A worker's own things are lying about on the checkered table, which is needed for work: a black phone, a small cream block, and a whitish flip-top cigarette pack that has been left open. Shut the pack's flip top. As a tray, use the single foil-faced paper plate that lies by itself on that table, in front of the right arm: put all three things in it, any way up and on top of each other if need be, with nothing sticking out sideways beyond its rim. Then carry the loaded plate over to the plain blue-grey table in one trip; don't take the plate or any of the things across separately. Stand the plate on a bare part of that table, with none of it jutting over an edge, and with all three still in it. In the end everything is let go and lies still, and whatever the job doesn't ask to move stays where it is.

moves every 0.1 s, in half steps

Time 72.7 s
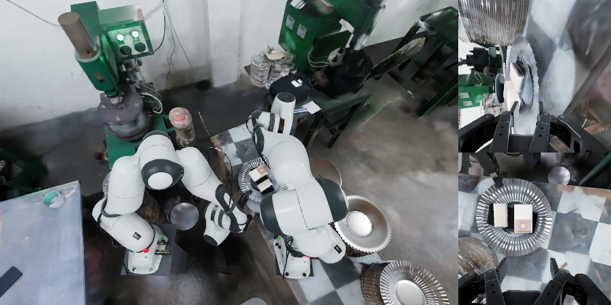C560 R557760407497600495446502584070e553650298 L534800361552544573476590463036e449665340

R513470535512498490500 L522514511504506503500
R508478530509498496500 L522514511504506503464
R505484527506498499500 L522516511504506503464
R503484527506498501500 L522514511504506503465
R503486525506498501500 L522514511504506503481
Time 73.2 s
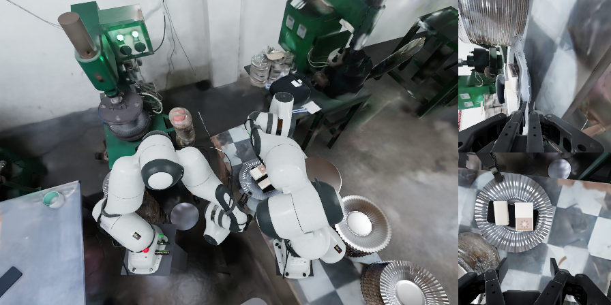C560 R559759408501600498446502584070e551651296 L534800361553544573475590464007e449665340

R503486525506498501500 L519514508504506503493
R500486520 L512514500504504501493
R499490514 L505498495514502491494
R498494510 L502482490524500482494
R497500505 L497462485534500474494
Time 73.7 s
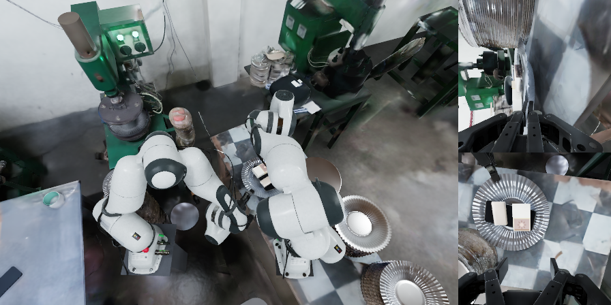C560 R559756411501600501446500584070e551651296 L537797364555535576478594473005e452668341

R496504501 L490454478535502470495
R494506501 L487462475526502475500
R494504501 L485464474521504478500
R496502501 L486458479518504479500
L487452485518502479500
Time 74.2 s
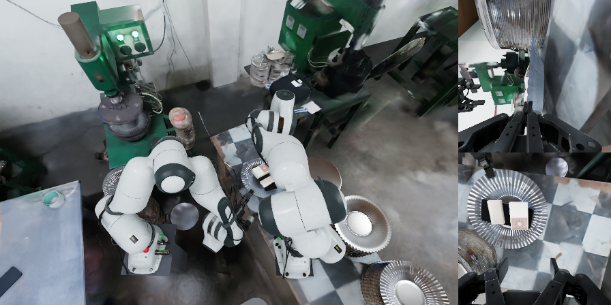C560 R559757411500600500445500584070e552650297 L536793362558517580488599487003e458672340

L489452485518502481498
L490458488516504483498
L491460486513504484498
L489460485511504486498
L487458483511504486498
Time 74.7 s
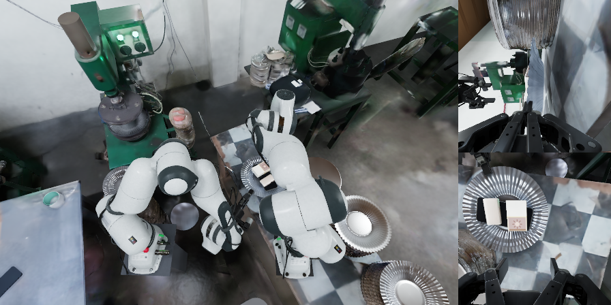C560 R559757411499600500445500584070e553650298 L536789361558509581493600494003e460674339

L487456483513504484498
L487460485511504486498
L489468485509504487498
L488474487506504491498
L490474490506504491498
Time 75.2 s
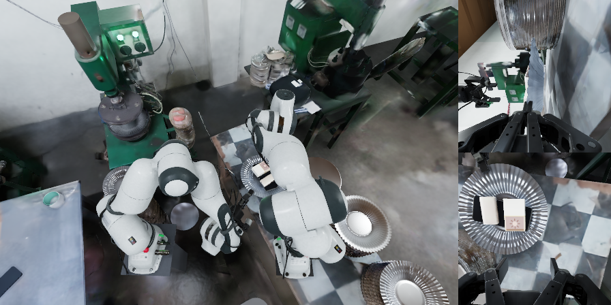C560 R558757411499600500445500584070e553650297 L535787360559504581496600498003e461674338

L489474492506504491498
L490474490504504491498
L492478490504504493498
L496482491503504495498
L499484496
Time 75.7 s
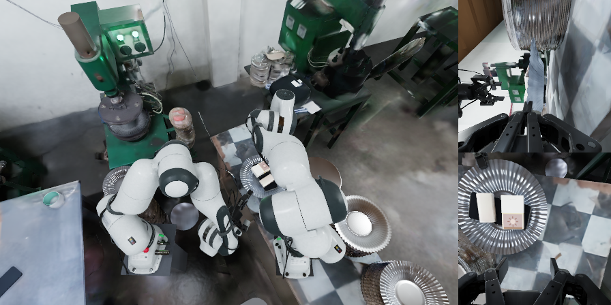C560 R559757411499600500445500584070e553650297 L534785359560501580499600499003e462674337

L500488500
L499490504
L499492504
L499494504
hold
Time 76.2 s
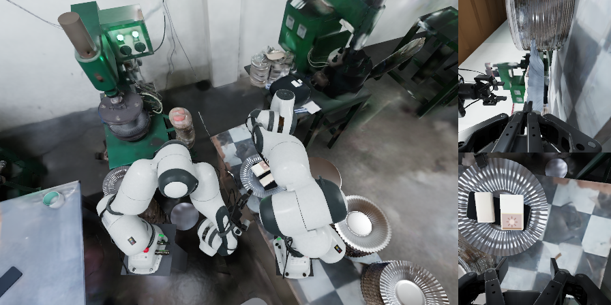C560 R559757411499600500445500584070e553650297 L534783359560499580500600500003e461673337

hold
hold
L502506498
L502504500
hold
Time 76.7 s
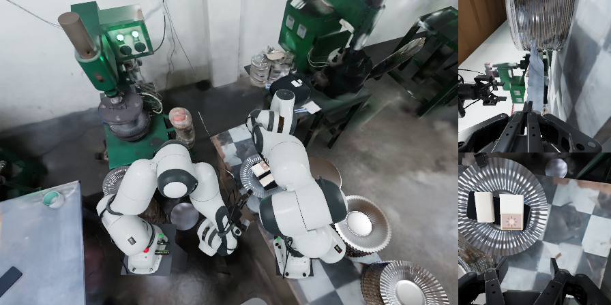C560 R559757411499600500445500584070e553650297 L534783359560500580500600500003e461673336

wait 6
R500502498
L474502487500490500498
L446502475500480500498
L420504462500472500498
L426506461500476500498
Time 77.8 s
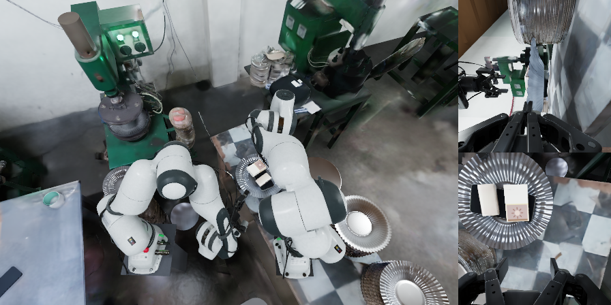C560 R559757411500600500445500584070e552650297 L528782357554500584500600500003e462673335

L421510458500474502498
L409512463500470502498
L397510465502464502498
L416510471502470502498
L414510471502470502498
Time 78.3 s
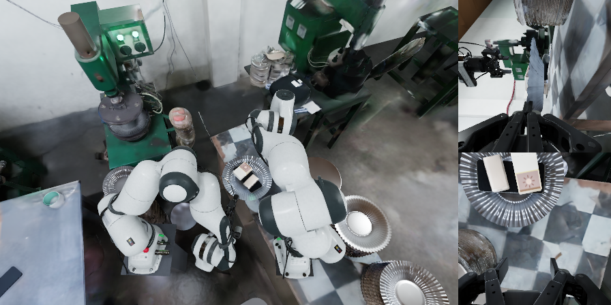C560 R559757411500600500445500584070e552650297 L515782351541500591501600499003e465675333

L407508473501466504498
L395504473501462504498
L424504474501470504498
L421502476501468504498e522530500
L415500479501464504498e520528500
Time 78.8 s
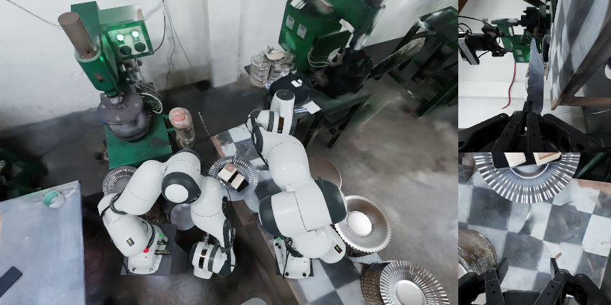C560 R559757411500600500445500584070e552650297 L500781349525500597502600499003e467678332

L404496481501460504498
L402492480501458506498
L397490483501456506498
L401490486499458506498
L398488492499456506498
